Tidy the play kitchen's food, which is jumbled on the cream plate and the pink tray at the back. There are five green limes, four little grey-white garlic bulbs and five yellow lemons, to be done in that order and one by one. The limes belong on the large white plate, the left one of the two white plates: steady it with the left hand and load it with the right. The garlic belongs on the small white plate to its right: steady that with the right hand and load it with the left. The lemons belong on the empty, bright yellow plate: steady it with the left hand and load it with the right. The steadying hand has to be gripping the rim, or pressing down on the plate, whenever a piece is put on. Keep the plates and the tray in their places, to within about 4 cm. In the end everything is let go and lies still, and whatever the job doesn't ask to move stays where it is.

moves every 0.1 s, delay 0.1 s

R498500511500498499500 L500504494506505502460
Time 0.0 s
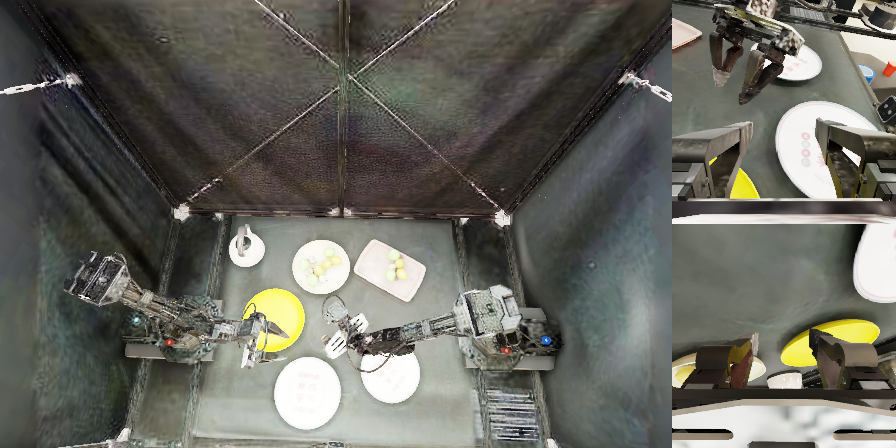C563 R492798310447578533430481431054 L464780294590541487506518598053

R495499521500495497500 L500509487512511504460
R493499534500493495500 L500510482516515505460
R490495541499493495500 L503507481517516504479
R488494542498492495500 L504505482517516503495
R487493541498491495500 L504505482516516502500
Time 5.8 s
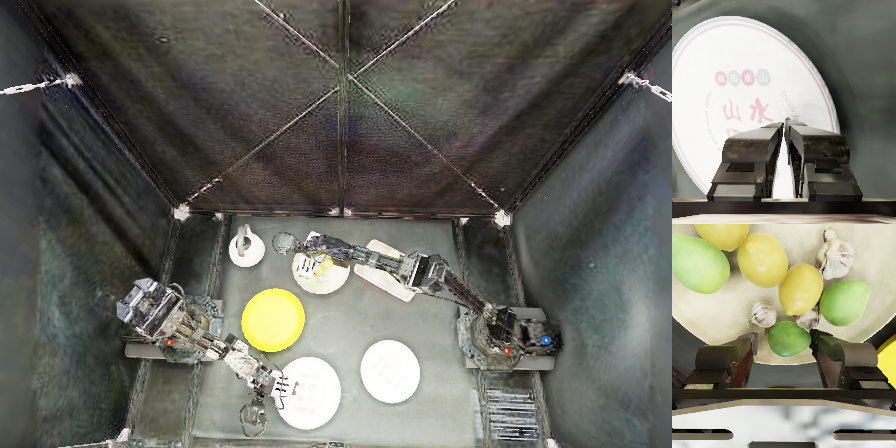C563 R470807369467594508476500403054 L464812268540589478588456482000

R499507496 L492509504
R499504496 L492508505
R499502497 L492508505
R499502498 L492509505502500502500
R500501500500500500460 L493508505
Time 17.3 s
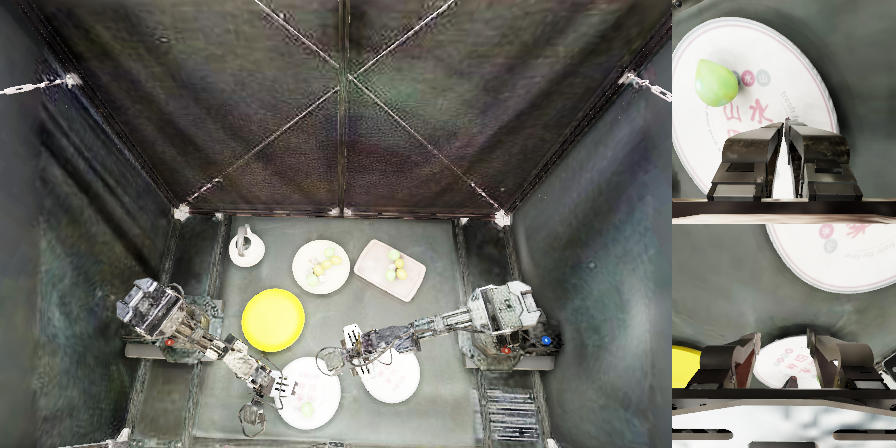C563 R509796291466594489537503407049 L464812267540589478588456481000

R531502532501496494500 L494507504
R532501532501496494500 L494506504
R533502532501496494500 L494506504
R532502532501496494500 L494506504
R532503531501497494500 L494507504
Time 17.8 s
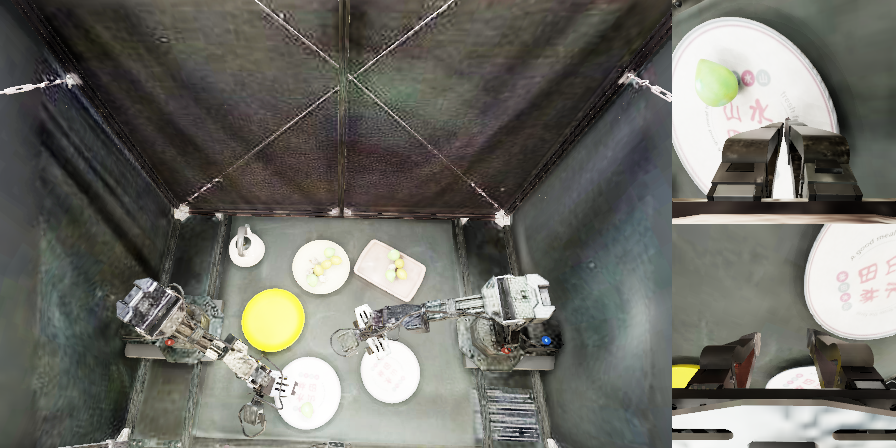C563 R520795306473596490545503411049 L464812267540589478588456481000

R532503530501497494500 L494506504
R532503530501496494500 L494506504
R533504530500496494500 L494506504
R533503530500497494500 L494507504
R533504530500497494500 L494506504
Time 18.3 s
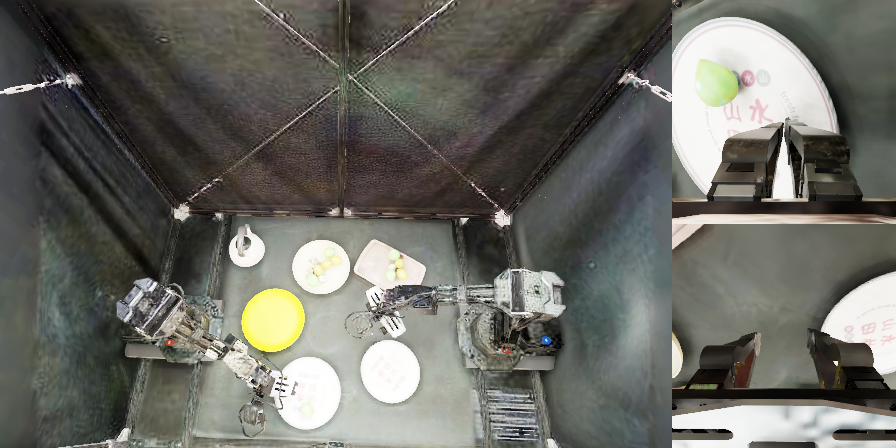C563 R531795320480598491552503415049 L464812267540589478588456481000

R533504529501497494500 L494506504
R533504529501497494500 L494506504
R533504528500497494500 L494506504
R534504528500497494500 L494506504
R532504526500498495500 L494506504
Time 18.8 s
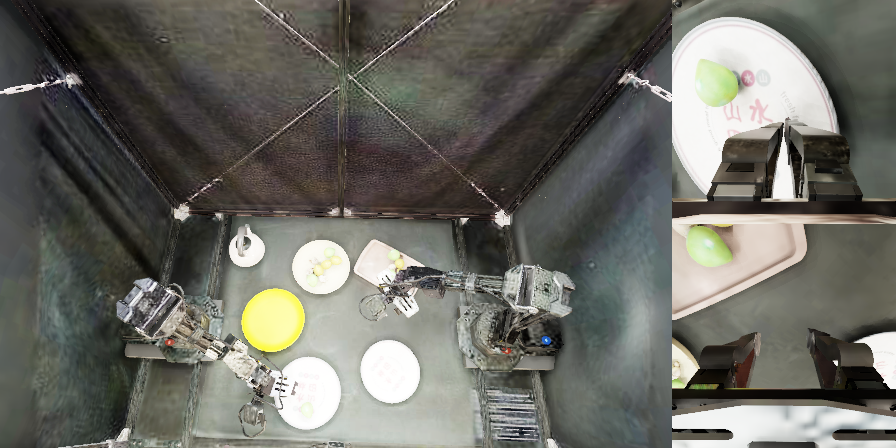C563 R541795332485599492558502418049 L464812267540589478588456481000

R529504522499499495500 L494507504
R524504517499499496500 L494507504
R518505509499500496500 L494506504
R515505507499500497500 L494506504
R515505506498499497500 L494506504
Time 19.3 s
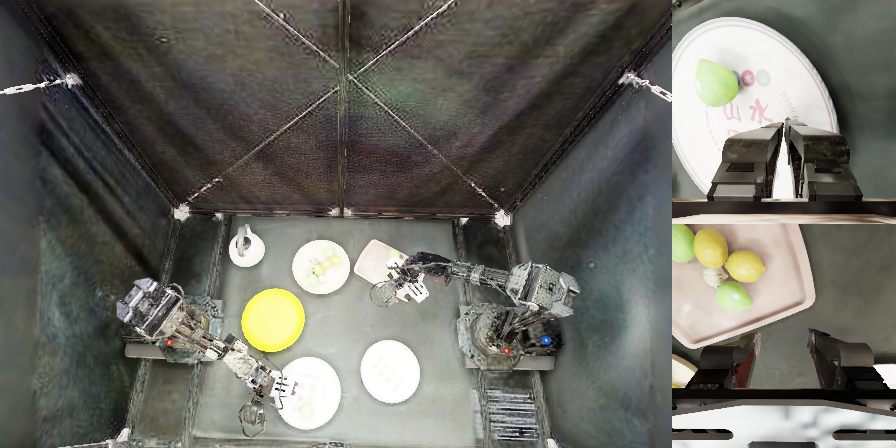C563 R549795342489599494560502420049 L464812267540589478588456481000

R515505506498500497500 L494506503
R514504505498501497500 L494506503
R513504503498500497500 L494506503
R513504503499500497500 L494507504
R512504504 L494506504
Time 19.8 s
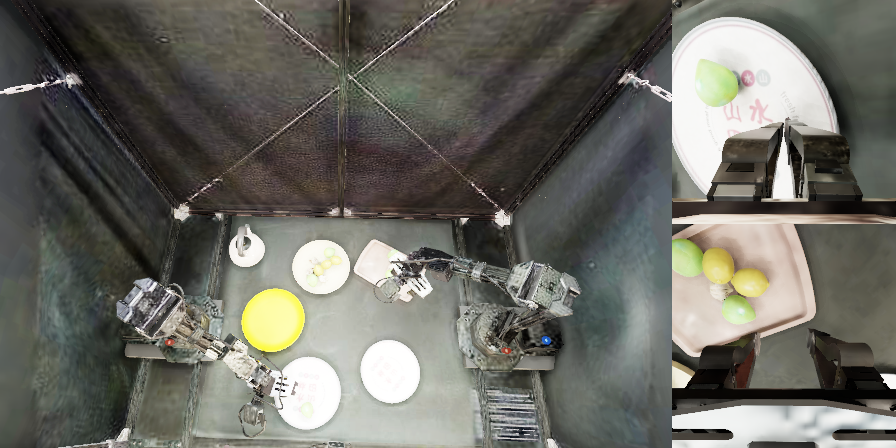C563 R552795346490599494562501421049 L464812267540589478588456481000

R512505503 L494506504
R511505500498500498500 L494507504
R509505498498501498500 L494507504
R507505497498501498500 L494506504
R507505496498501498500 L494506504
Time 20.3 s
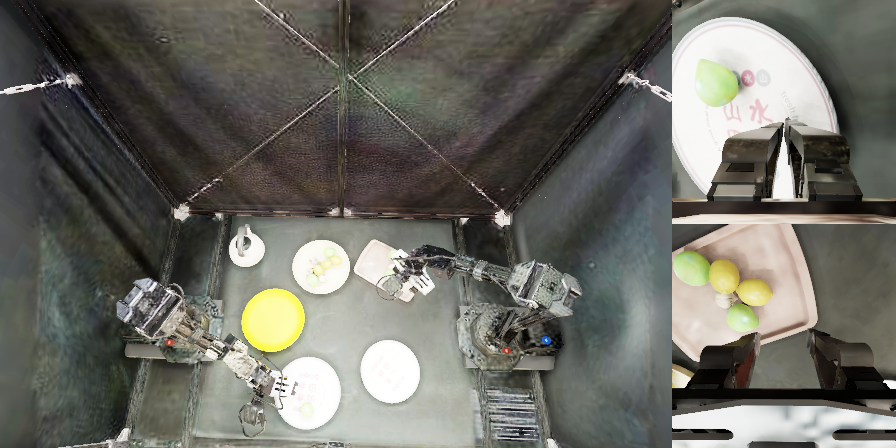C563 R554795347491599494562501422049 L464812267540589478588456481000

R507505496498501498500 L494506504
R507505496498501498500 L494507504
R505503498 L494506503
R504502498 L494506504
R502501499 L494506503
L494506504
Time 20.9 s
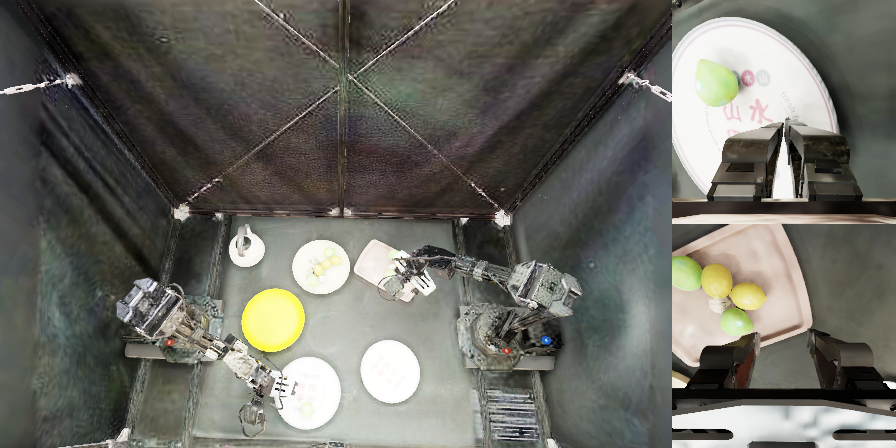C563 R555796346492599493561499421049 L464812267540589478588456481000

L494507504
L494506504
L494506504
R492505510 L494506504
R485509520 L494506504
R478511527500500500500 L494507504
R476511530 L494507504
R478511525 L494506504
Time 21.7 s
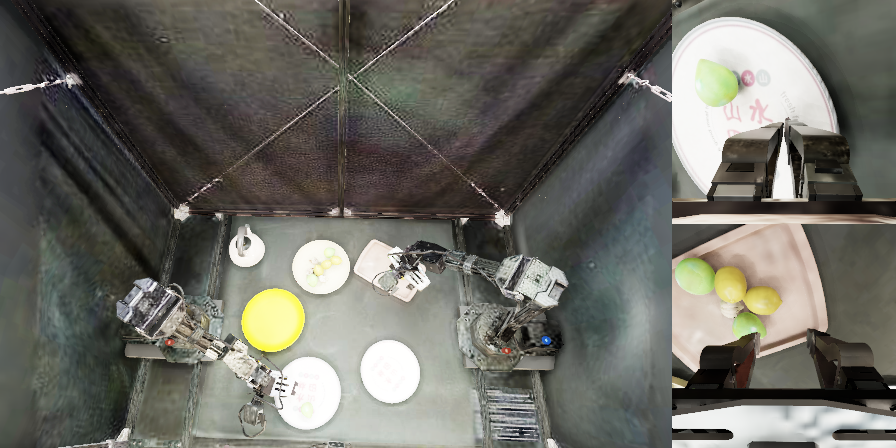C563 R551799352494599492562497421049 L464812267540589478588456481000

R482510521 L494507504
R486511514 L494507504
R490512510 L494506504
R492514507 L494506504
R493514504 L494506504
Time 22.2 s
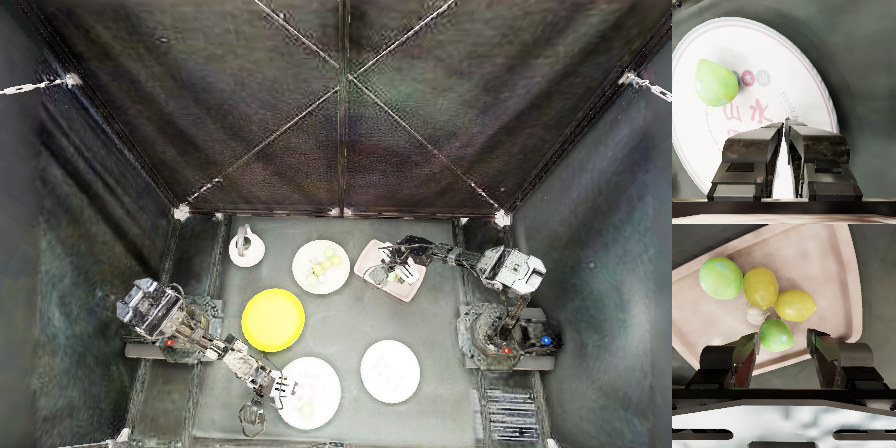C563 R546805357494599491561497421049 L464812267540589478588456481000

R494515503 L494506504
R495515501 L493506503
R497511500 L494507504
R498505500 L494506504
R499503499 L494506504
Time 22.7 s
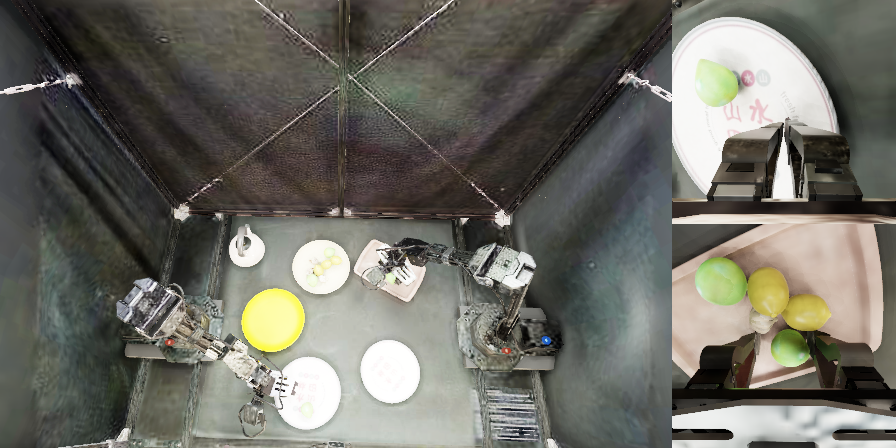C563 R545810358493599492561498421049 L464812267540589478588456481000

R499502499 L494506504
R499502499 L494507504
L494507504
L494506504
L494506504
R499500499500499500460 L494506503
R499499499500499500460 L494506504
R499499500500500500464 L494507504
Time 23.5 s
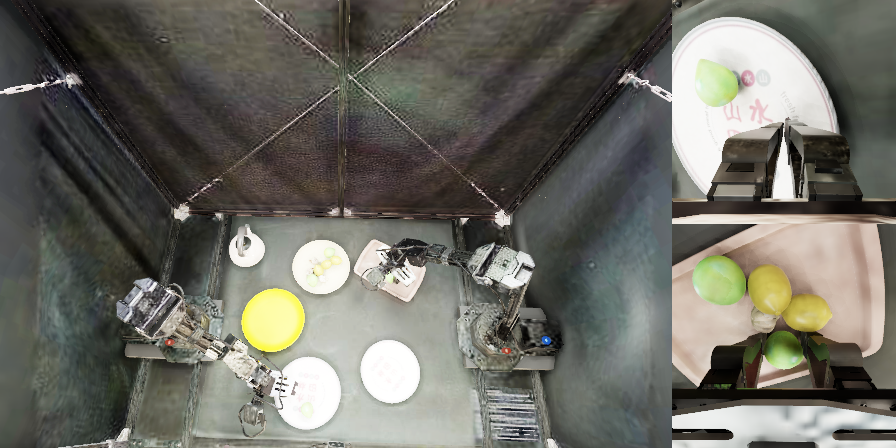C563 R545811358493599492562498421034 L464812267540589478588456481000

R500500500500500500466 L494506504
R500500501500500500466 L494506504
R500500501500500500466 L494506503
R502490499 L494507504
R503480498 L494506504
R506466496 L494507504
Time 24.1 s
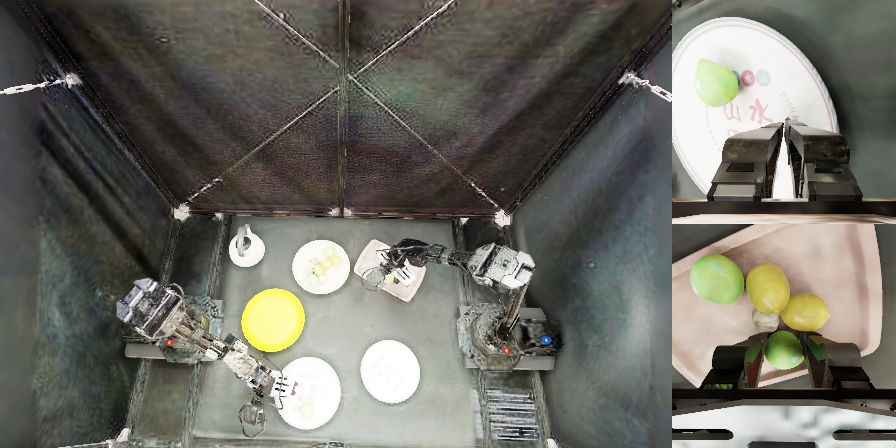C563 R545809357494599491562497422034 L464812267540589478588456481000

R506457496 L494507504
R504469498 L494506504
R502484500 L494506504
R500493502 L494507504
R499495502 L494507504
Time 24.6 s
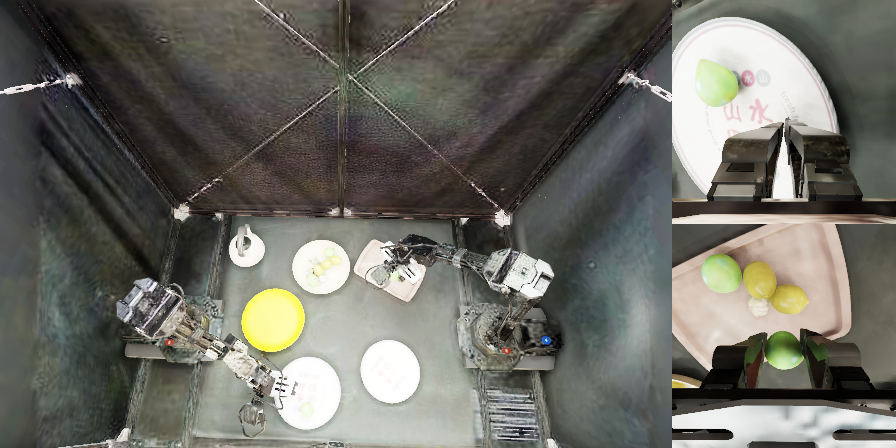C563 R547800356494599491562497422034 L464812267540589478588456481000

R499495503 L494506504
R499496502 L494506504
R499497502 L494506504
R499498502 L494506504
L494506504
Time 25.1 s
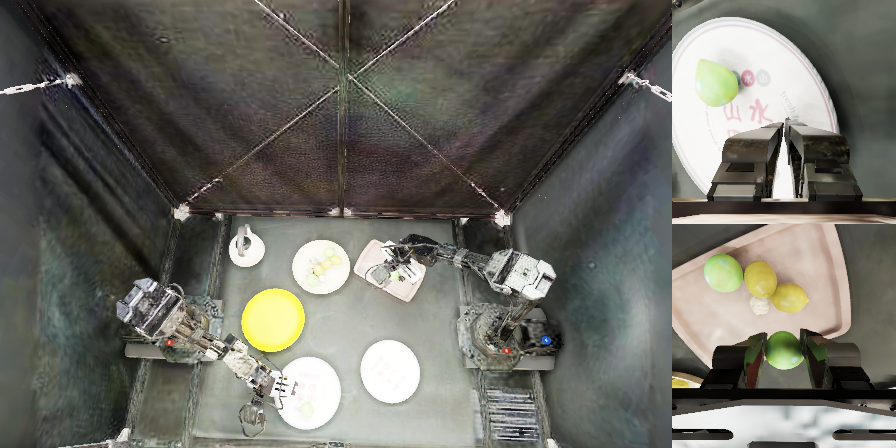C563 R547799356493599492562498421034 L464812267540589478588456481000

L494506503
L494507504
L494506503
L494506504
L494506504
L494507504
L494507504
R491499489499500501490 L494506504
R484497479498500502490 L494506503
R477496470497499503490 L494506503
R473496466497498504490 L494506503
R473496465496498505490 L494506504
